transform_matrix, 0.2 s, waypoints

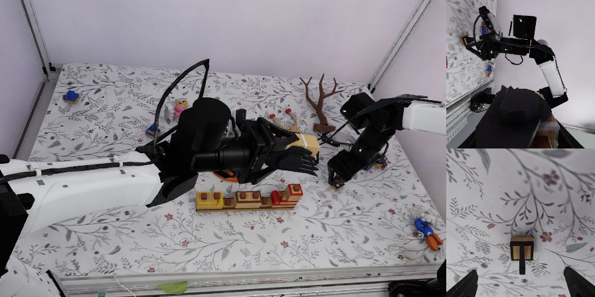R 311 -271 56, -1 0 -100, 46 -89 -1, 95. L 219 -9 273, 20 -97 -14, 12 -12 99, 63. Camera -122 206 699, 62 -18 -77, -10 -98 15
right matrix: 0.889 0.458 -0.007 0.311 0.459 -0.889 0.004 -0.271 -0.004 -0.007 -1.000 0.056; gripper: 0.095
left matrix: 0.973 0.125 0.195 0.219 0.210 -0.118 -0.971 -0.009 -0.098 0.985 -0.141 0.273; gripper: 0.063

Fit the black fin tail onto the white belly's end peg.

right matrix: 0.889 0.459 0.002 0.312 0.459 -0.889 0.007 -0.271 0.005 -0.005 -1.000 0.045; gripper: 0.055
left gripper: 0.051
